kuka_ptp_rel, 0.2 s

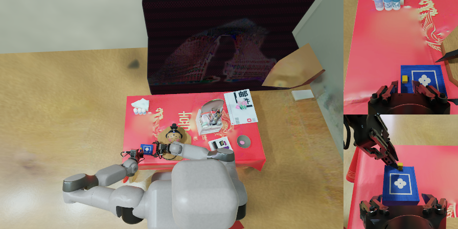R joints -23 77 -59 69 24 -16 -12, 378 215 46, 16 69 -71, 99 -11 12, 87. L joints 31 -24 61 -102 -82 -2 -32, 373 301 64, 57 -6 -82, -11 -99 0, 29. Camera 37 33 1491, 41 0 -91, -3 -100 -2

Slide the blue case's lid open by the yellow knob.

R: PTP_REL {A1 -0.14, A2 0.49, A3 -0.13, A4 -1.27, A5 -0.12, A6 0.86, A7 -0.11}
R: GRIP(87.4)
L: PTP_REL {A1 -0.05, A2 -0.86, A3 -0.03, A4 1.21, A5 -0.04, A6 0.02, A7 0.30}
L: GRIP(28.3)
